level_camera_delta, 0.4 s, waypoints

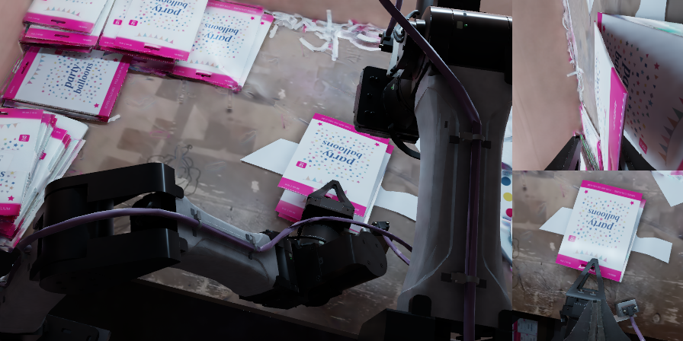R 151 564 369, -9 94 34, 98 14 -13, 0. L 115 758 367, 26 36 90, -15 93 -33, 23. Camera 833, 0 88 47, 100 0 0

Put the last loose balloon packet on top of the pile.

R500500500 L498527490488500503523
